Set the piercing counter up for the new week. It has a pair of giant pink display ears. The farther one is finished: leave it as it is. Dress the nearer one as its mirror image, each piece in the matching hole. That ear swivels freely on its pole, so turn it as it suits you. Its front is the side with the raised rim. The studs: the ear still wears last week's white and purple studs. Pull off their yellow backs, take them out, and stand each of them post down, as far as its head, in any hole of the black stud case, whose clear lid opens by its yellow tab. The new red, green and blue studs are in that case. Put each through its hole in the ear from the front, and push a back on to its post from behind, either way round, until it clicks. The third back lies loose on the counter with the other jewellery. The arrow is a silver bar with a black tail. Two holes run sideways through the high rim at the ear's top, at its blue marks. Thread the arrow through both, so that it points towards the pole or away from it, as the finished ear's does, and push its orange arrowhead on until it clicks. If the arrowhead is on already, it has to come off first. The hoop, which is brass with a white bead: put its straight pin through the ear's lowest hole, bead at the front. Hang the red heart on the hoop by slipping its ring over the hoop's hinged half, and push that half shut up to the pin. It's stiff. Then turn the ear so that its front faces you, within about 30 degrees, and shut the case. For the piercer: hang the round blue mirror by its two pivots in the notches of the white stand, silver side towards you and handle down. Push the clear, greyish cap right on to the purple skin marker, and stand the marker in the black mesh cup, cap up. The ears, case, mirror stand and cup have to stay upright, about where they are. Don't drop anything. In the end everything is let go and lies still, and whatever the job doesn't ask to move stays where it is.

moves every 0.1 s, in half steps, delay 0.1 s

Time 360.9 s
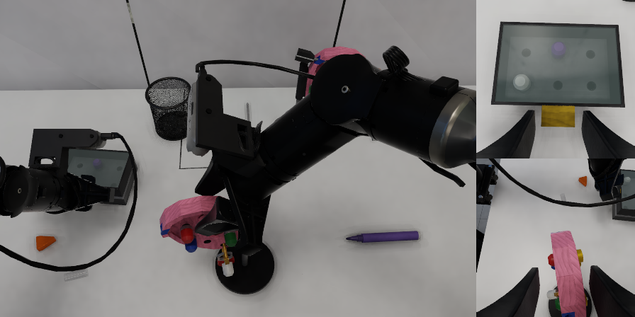C552 R489605315436577497496500600045 L433642347505585552600499491042

R559446521503522501500 L538424444501520502500
R546464523505528502500 L557438445502528499500
R536484524504532500500 L563454448502530499500
R529500530504536500500 L564456450502534499500
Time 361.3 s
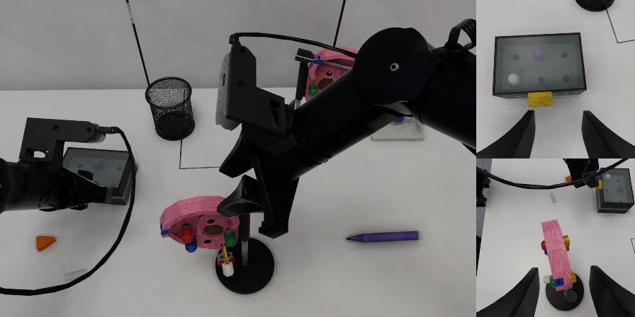C552 R496597318436577505507499600045 L438630341511583554598500481042

R526506536503538501500 L564454450503534496500
R522506536503536501500 L558458456503532496500
R523506542504538500500 L557456454502534495500
R523508547504542500500 L560454450501536493500
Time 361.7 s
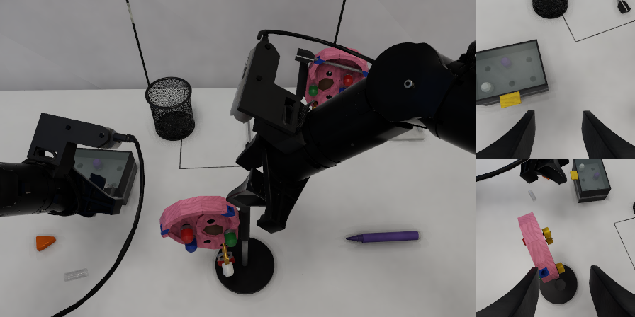C552 R500599322439577517525498597045 L448622335522582554593499464042

R518506538504534500500 L548462458501532493500
R516510543505538502495 L548456463502534492500
R517512550506542503495 L552450461504540491500
R517518561507548505500 L552448457507546492500
